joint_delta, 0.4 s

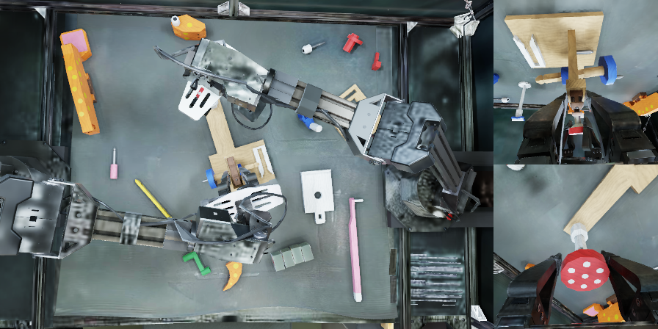R joints -22 42 -43 0 90 -168, 199 48 116, 1 0 -100, -85 53 -1, 50. L joints -9 35 -23 27 90 60, 28 -8 114, 49 13 -86, -30 95 -2, 22. Camera 10 10 846, 5 -6 -100, 1 -100 6

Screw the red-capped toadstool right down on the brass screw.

R498495498504502496492 L505510493494506504478
